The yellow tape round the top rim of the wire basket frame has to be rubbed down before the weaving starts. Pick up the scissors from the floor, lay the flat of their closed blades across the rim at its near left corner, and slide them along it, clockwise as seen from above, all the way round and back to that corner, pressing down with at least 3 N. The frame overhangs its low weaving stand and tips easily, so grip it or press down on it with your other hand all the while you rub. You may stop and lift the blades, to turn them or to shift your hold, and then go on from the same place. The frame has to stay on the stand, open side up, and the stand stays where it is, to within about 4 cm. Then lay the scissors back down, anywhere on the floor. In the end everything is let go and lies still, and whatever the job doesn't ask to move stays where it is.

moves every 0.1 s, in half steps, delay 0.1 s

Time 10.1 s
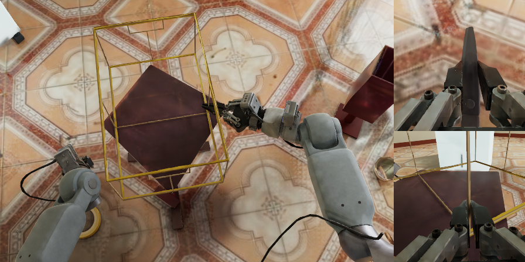C567 R504715362407518533534499594005e584683250 L402779345466578552585502553016e407691223

R500508500 L503438508504514502490
R502510500 L506440505506516499490
R502512500e506494505 L510432495506524499490
R500514500e506494505 L506422495506526501490
R502514500 L510420495506526501490
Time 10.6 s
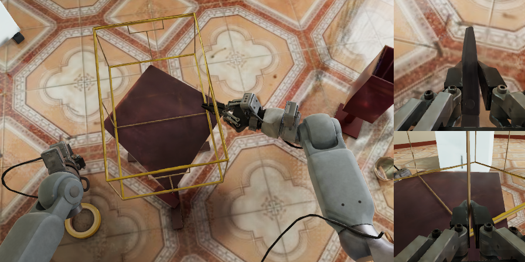C567 R503715362407517533533499594005e584683250 L404766344475577558592501539016e396684217

R502516500 L512418495506528501490
R502518498 L510426495506526501490e425430492
R504516498 L512426495506526501490e422418499
R504516498 L513422491504528504490
R504516498 L515428493504526502490
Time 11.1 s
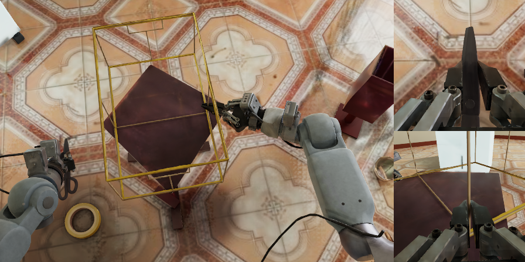C567 R503715363407517533533499594005e585682250 L406749341489576564599501516016e379667213

R504516498 L514426495506526499490
R504516498 L513424491506528499490e438394505
R502516498 L509428493506526501490e445394511
R502516498 L513428493504526502490
R504516498 L515426489504528500490
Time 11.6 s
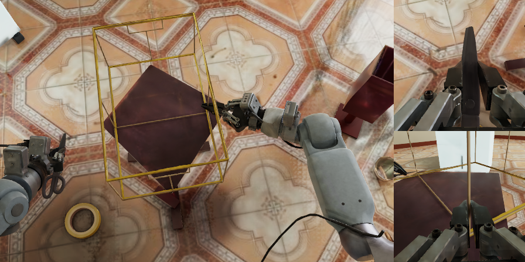C567 R503715363407517533533499594005e585682250 L409731337506574567600500491016e366644211

R504516498e508494503 L511428493506526501490
R502516498e508494503 L509430491504526502490
R502516498 L513426489504528500490e494454472
R504516498 L510428495506524501490e496462476
R504516498 L511432491504526502490
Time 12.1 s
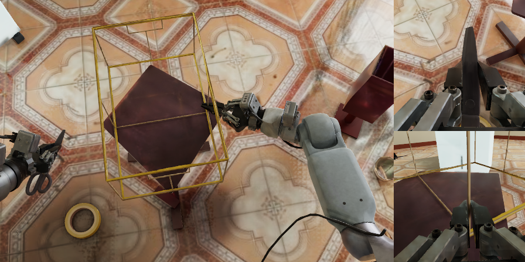C567 R503715363407517533533499594005e586681251 L412715333522572566595500468016e363631206

R504516498 L517426490504528500490
R504516498 L512428495506524499490
R504516498 L519432492502524502490e495470494
R504516498 L525432486500528504490e492464505
R504516498 L527436490500526504490
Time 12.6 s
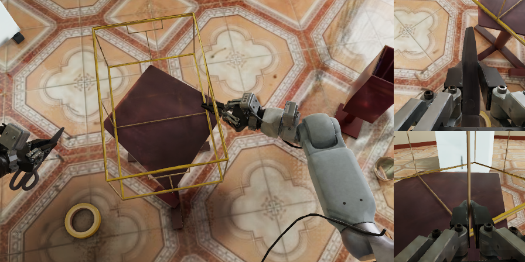C567 R503715363407517533533499594005e586681251 L417699329538572558584500446016e363626202

R504516498 L527440488498524504490
R504516498 L537436487498528504490
R504516498 L533440491500526504490e492472521
R504516498 L533442489499526506490e490470525
R504516498 L536440481497528508490
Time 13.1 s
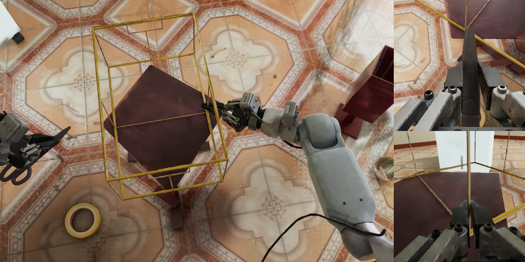C567 R503715363407517533533499594005e586681251 L423687325546575547572500430016e361621205

R504516498 L533444487499524506490
R504516498 L533444487499526506490
R504516498 L535444485499526506490
R504516498 L531444491501524506490
R504516498 L518466496502514504490e496480520
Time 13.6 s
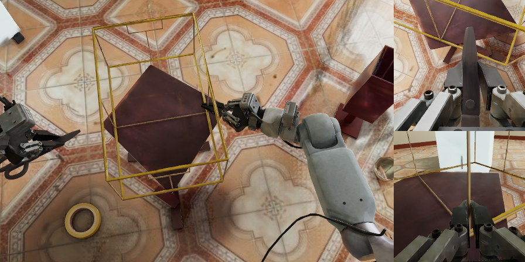C567 R503715363407517533533499594005e586681251 L432674319551579533554500416016e360618212

R504516498e508494503 L514474497502510504490
R504516498e508494503 L515476493500512504490
R504516498 L518472494500514504490
R504516498 L514478497500512504490
R504516498 L510482499500508502490
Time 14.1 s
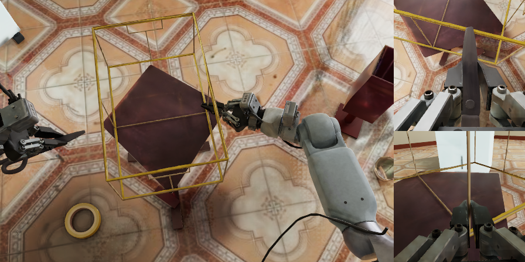C567 R503715363407517533533499594005e587681251 L435667317552581527545500411016e359614217

R504516498 L510484497500506502490
R504516498 L510484497500506502490
R504516498 L512486497502508502490
R504516498 L512486497502508502490
R504516498 L508488499502506502490
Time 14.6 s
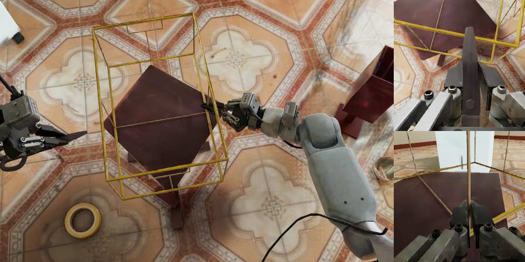C567 R503715363407517533533499594005e587681251 L437664316552582523540500408016e359611219

R504516498 L504492502
R504516498 L502496502
R504516498 L502498502
R504516498 L502498502
R504516498 L502498502
R504516498 L502498502
R504516498 L502498502
R504516498 L502498502
R504516498 L502498502
R504516498
R504516498
R504516498
R504516498
R504516498 L520510480506504499490
R504516498 L539522460512510499490
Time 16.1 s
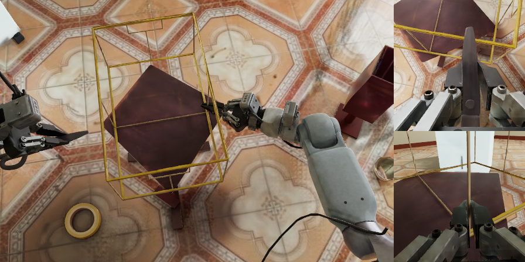C567 R503715363407517533533499594005e587681251 L438663316552582524538502408016e359611219

R504516498 L540524454510512497490
R504516498 L543528460508510497490
R504516498 L545532464508508497490e504514476
R504516498 L545530464506508497490e502518480
R504516498 L539524483504504498490
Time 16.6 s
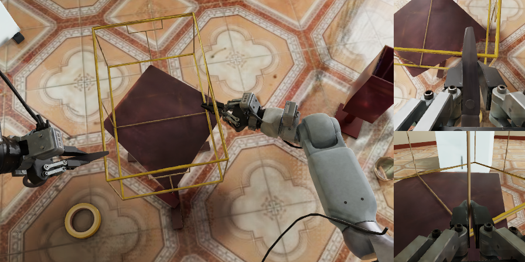C567 R503715363407517533533499594005e587681251 L450670307556578527530512405016e360611212

R504516498 L532524493
R504516498 L528522496
R504516498 L522520494
R504516498 L518518494498502498490
R504516498 L514514495
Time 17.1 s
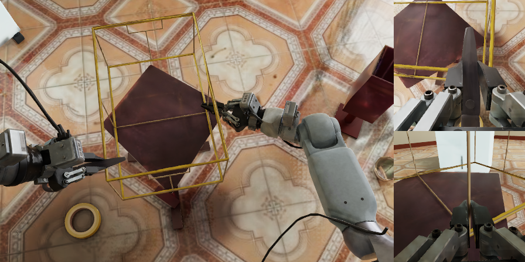C567 R503715363407517533533499594005e587681251 L455674307557578528530513405016e359612214

R504516498 L512514495
R504516498 L512512495
R504516498 L507514493
R504516498 L502516496
R504516498 L500512496e500510498
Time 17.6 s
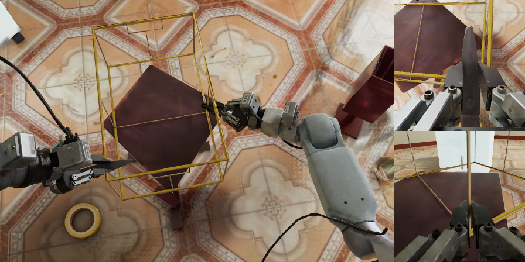C567 R503715363407517533533499594005e587681251 L458677307557577528529512405016e359612216

R504516498 L500508498e500510498
R504516498
R504516498
R504516498
R504516498
R504516498
R504516498
R504516498
R504516498
R504516498
R504516498
R504516498
R504516498
R504516498 L500506500
R504516498 L500512500
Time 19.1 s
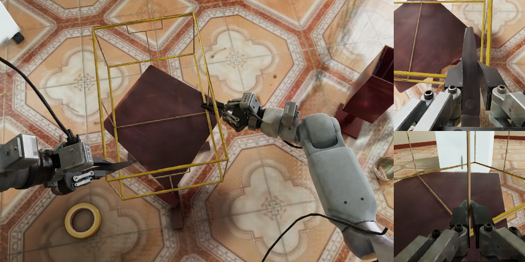C567 R503715363407517533533499594005e587681251 L458678306557577527529512405016e359613217

R504516498 L500512498
R504516498 L500512496
R504516498 L500510498
R504516498 L500508498
R504516498 L500506498
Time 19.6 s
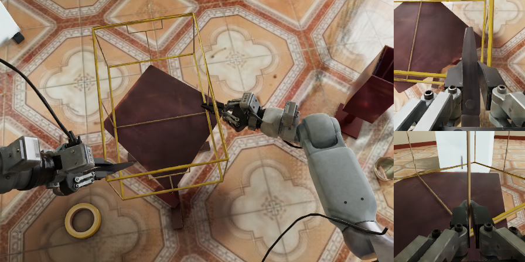C567 R503715363407517533533499594005e587681251 L458680307557577528529512405016e359613217

R504516498 L498506496
R504516498 L498506496
R504516498 L498506496
R504516498 L498506496
R504516498 L498506496
R504516498 L498506496
R504516498 L498504496
R504516498 L498504496
R504516498 L498504496
R504516498 L498504496
R504516498 L498504496
R504516498 L496504502500502502490
R504516498 L497502508
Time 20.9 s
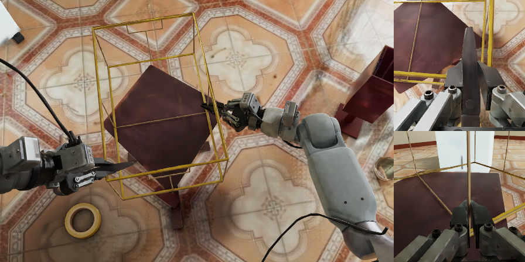C567 R503715363407517533533499594005e587681251 L458680307558577527529512405016e359613217

R504516498 L495502514500504500490
R504516498 L494502519500506500490
R504516498 L490502521
R504516498 L490502523500504502490
R504516498 L492502523500506502490
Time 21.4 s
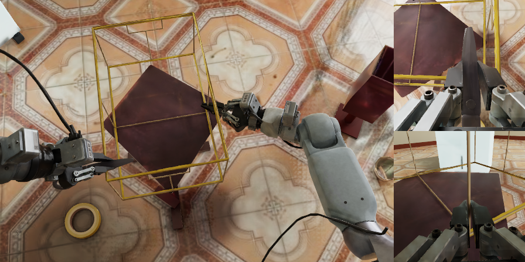C567 R503715363407517533533499594005e587681251 L458680309559577524524512404016e359613221

R504516498 L490502527502506502490
R504516498 L490502525502504502490
R504516498 L490502525500504500490
R504516498 L492502525500506500490
R504516498 L490502527502506502490
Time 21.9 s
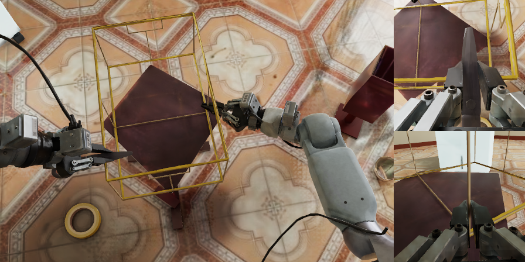C567 R503715363407517533533499594005e587681251 L457680314560577520518512402016e359613227

R504516498 L490502527502506502490
R504516498 L490502527
R504516498 L490502527500504502490
R504516498 L492502525500506502490
R504516498 L492502529502506502490
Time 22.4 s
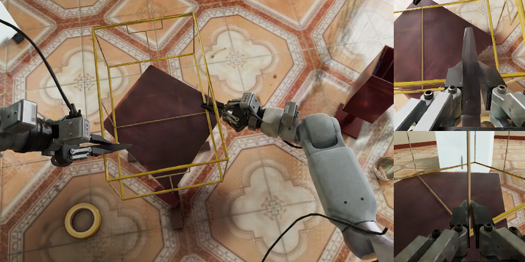C567 R503715363407517533533499594005e587681251 L456680319561577516512512401016e359613234

R504516498 L490502529502506500490
R504516498 L490502529
R504516498 L490502529
R504516498 L492504527
R504516498 L492504527
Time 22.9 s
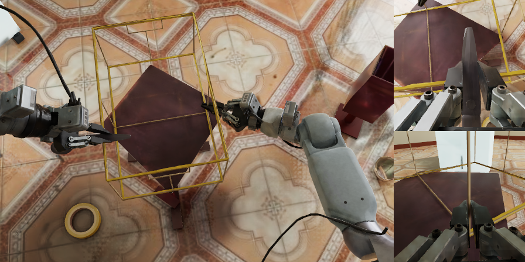C567 R503715363407517533533499594005e587681251 L455680324562577515509512401016e360613239

R504516498 L492504527
R504516498 L490504527
R504516498 L490504527
R504516498 L490504527
R504516498 L500500500500500500490
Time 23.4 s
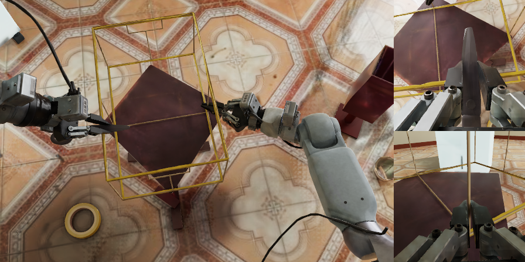C567 R503715363407517533533499594005e587681251 L454680329562577515509512401016e360613242

R504516498 L500500500
R504516498 L503502492
R504516498 L505500492
R504516498 L503500492
R504516498 L504500496
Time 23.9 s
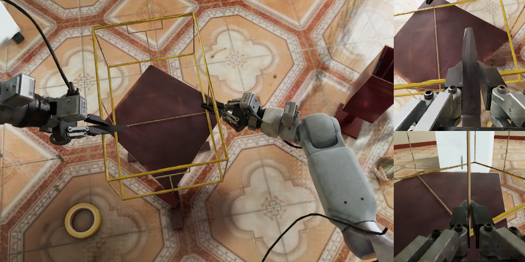C567 R503715363407517533533499594005e587681251 L454680329562577515509512401016e360613242

R504516498
R504516498
R504516498
R504516498
R504516498 L500502504
R504516498 L499504508
R504516498 L497504516
R504516498 L494504523
R504516498 L492504525
R504516498 L492504523
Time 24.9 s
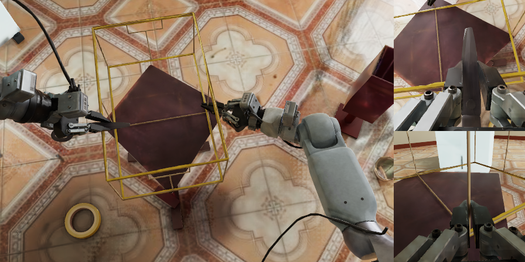C567 R503715363407517533533499594005e587681251 L454680331563576514508512401016e361613244

R504516498 L490504527500500504490
R504516498 L489504531
R504516498 L487504535
R504516498 L500500500500500500490
R504516498 L500500500
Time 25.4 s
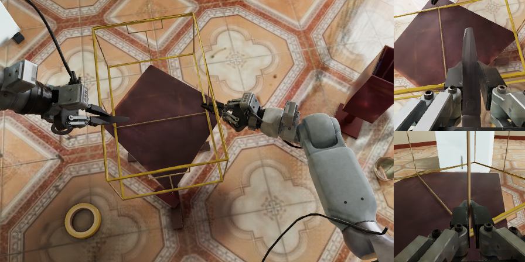C567 R503715363407517533533499594005e587681251 L453680335562577514508512401016e362613248

R504516498 L501500494
R504516498 L502500504
R504516498
R504516498
R504516498
R504516498
R504516498
R504516498
R504516498 L499502506
R504516498 L497502510
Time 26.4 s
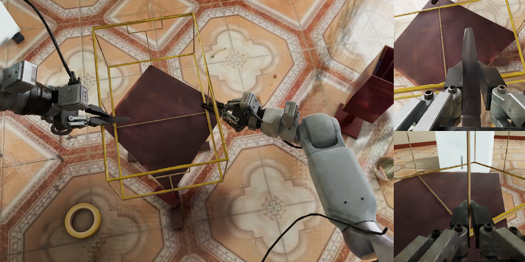C567 R503715363407517533533499594005e587681251 L453680334563577513508511401016e362613248

R504516498 L495502512
R504516498 L493502513502500502490
R504516498 L491502515
R504516498 L489502517502498504490
R504516498 L490502519
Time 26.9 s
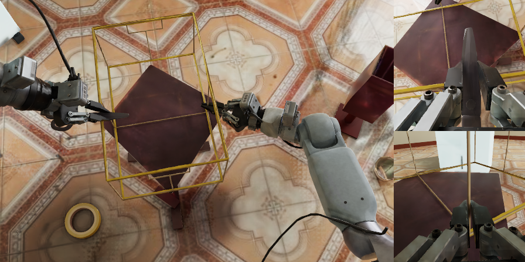C567 R503715363407517533533499594005e587681251 L453680337562577514507512401016e362613250

R504516498 L492502521
R504516498 L492502523
R504516498 L492502521
R504516498 L492502521
R504516498 L492502521
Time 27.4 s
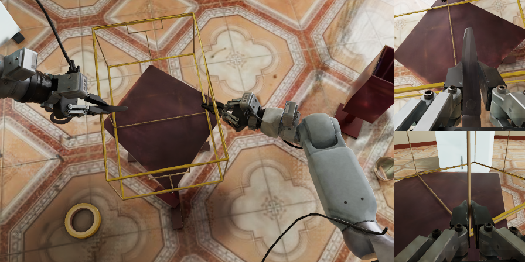C567 R503715363407517533533499594005e587681251 L452680342562577514508512401016e363613253

R504516498 L492502521
R504516498 L492502521
R504516498 L492502521
R504516498 L492504521
R504516498 L492504521
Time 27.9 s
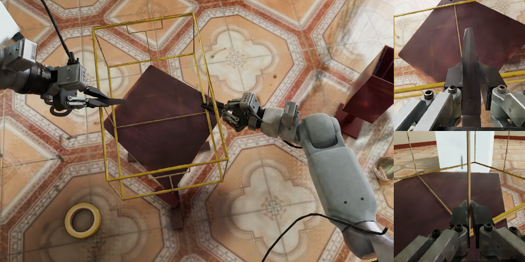C567 R503715363407517533533499594005e587681251 L451680346562577514508512401016e364613256

R504516498 L492504521
R504516498 L492504521e505488516
R504516498 L492504521e505488516
R504516498 L490504521
R504516496 L490504521
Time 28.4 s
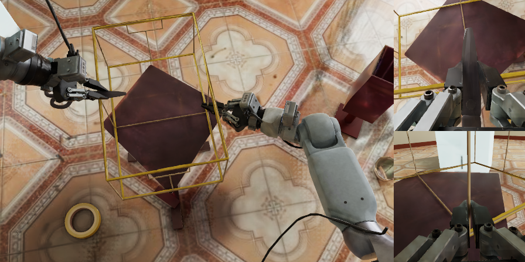C567 R503715363407517533533499594005e587681251 L450680351562577514508512401016e366612260

R504516496 L490504523
R504516498 L490504523
R504516496 L490504523
R504516496 L492504521
R504516496 L492504521
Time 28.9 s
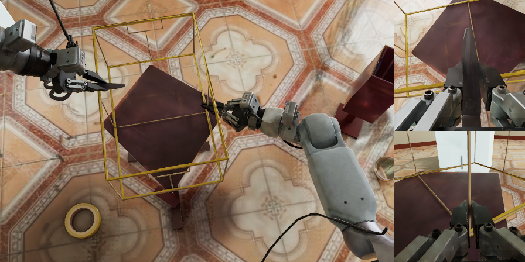C567 R503715363407517533533499594005e587681251 L449680356562577515508513401016e368612263

R504516496 L492504521
R504516498 L492504521
R504516496 L492504519500496500490
R504516496 L493504515
R504516496 L495504514
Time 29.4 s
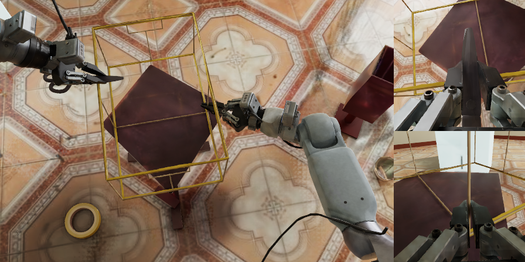C567 R503715363407517533533499594005e587681251 L448680361562577516509513401016e369612267

R504516496 L495506514
R504516496 L493506515500498502490
R504516496 L495504510
R504516496 L496504504
R504516496 L496504500
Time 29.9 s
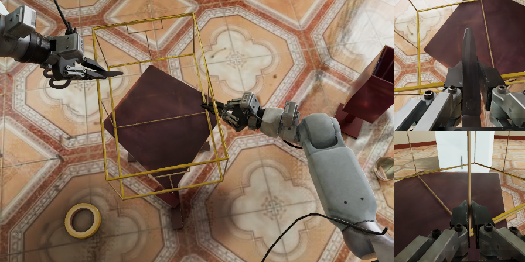C567 R503715363407517533533499594005e587681251 L448680363562577516510513401016e370612268

R504516496 L496504500
R504516496 L496504500
R504516496 L496504500
R504516496 L496504500
R504516496 L496504500
R504516496 L496504500
R504516496 L498504500
R504516496 L498504500
R504516496 L498504500
R504516496 L498504500
R504516496 L498504500
R504516496 L496504504
R504516496 L495504508498498498490
R504516496 L493504513
R504516496 L493504517500498498490
R504516496 L493504517
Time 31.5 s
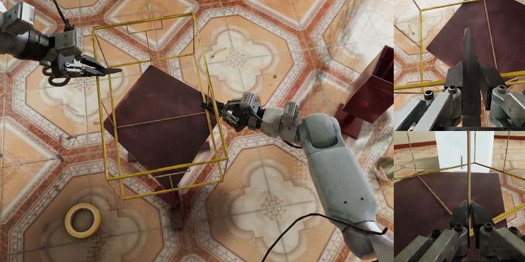C567 R503715363407517533533499594005e587681251 L447680366562577517511513401016e371612270

R504516496 L495504516500498498490
R504516496 L494506519500498496490
R504516496 L494506523500496496490
R504516496 L492506525
R504516496 L494506525500496498490
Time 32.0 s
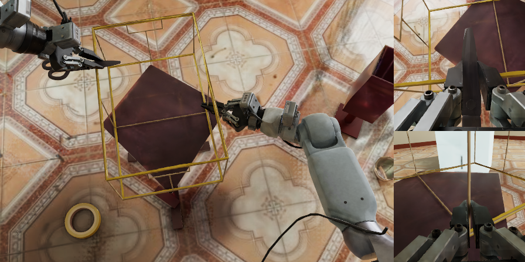C567 R503715363407517533533499594005e587681251 L445680372564575519514513402016e373612273

R504516496 L494506525
R504516496 L494506525
R504516496 L494508525500496500490
R504516496 L492508525
R504516496 L492508525e514492519
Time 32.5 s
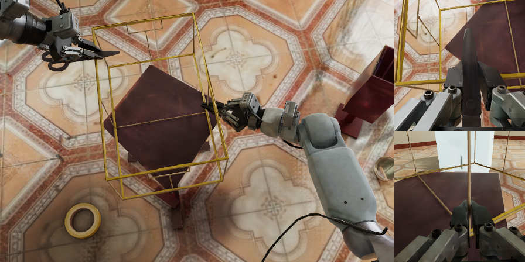C567 R503715363407517533534499594005e587681251 L444680378564574521516513402016e376612277

R504516496 L492508525498496500490e516492521
R504516496 L490508525
R506516495 L492508525
R506516495 L492508525494496499490
R504516496 L492508525488496497490
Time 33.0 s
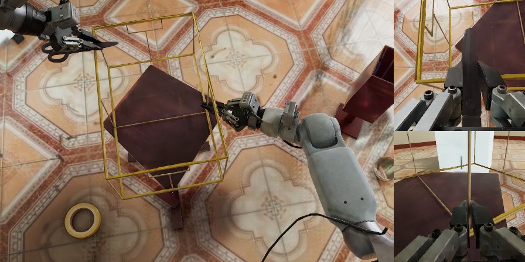C567 R503715363407517533534499594005e587681251 L443680384564574521518512402016e380612281

R504516496 L492508525486496497490
R506516495 L492508523488496499490
R506516495 L491508517492496499490
R506516495 L493508513492498499490
R506516495 L495506512492498499490e530492527
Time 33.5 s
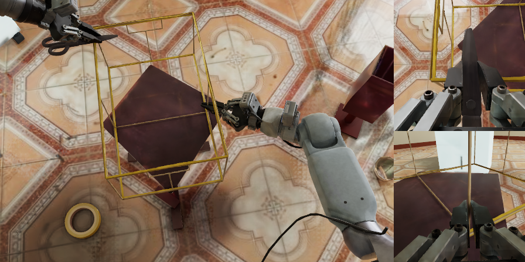C567 R503715363407517533534499594005e587681251 L442681389565574515521502402016e387612289

R506518495 L495506512494498501490e526490522
R506518495 L493506511494500503490
R505518494 L493504513496498500490
R505518494 L495504510
R506518495 L498504502
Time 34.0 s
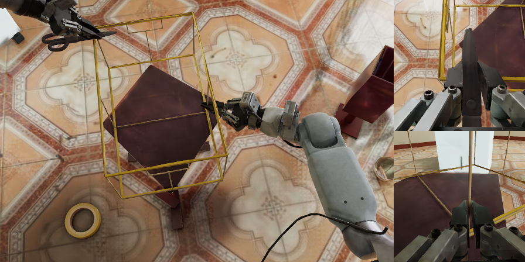C567 R503715363407517533534499594005e587681251 L441681392565575513522497403016e393611295

R506518495
R505518494 L502504498
R505518494 L502504498
R506518495 L502504498
R506518495
R505518494
R505518494
R506518495
R506518495
R505518494
R505518494
R506518495
R506518495 L500486498
R505518494 L500468498500502496490
R506518495 L501466506498486498490
R504516496 L502472518498468500490
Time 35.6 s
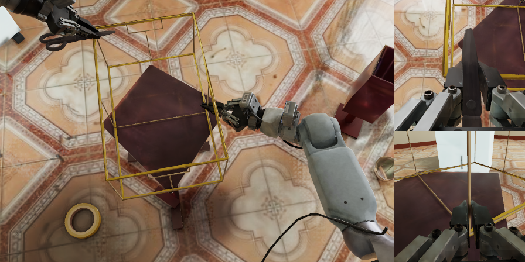C567 R503715363407517533533499594005e587681251 L439680393564575515528495404016e392611293

R504516496 L511474511500468498490
R504514496 L519478508500470496490
R504514496 L519478508498468496490
R504516496 L517476509498468498490
R504514496 L517476511498468498490e480480478
